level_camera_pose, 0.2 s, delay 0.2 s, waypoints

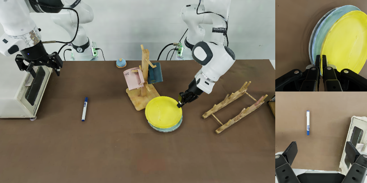R -353 577 499, 1 100 -3, -100 1 -10, 88. L 222 831 523, -46 86 -21, -79 -51 -33, 6. Camera 892, 1 81 59, 100 -1 0
R412644375501600497400501490088 L556708381454586479421449467006

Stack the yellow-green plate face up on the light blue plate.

L556709380454586477422449463000
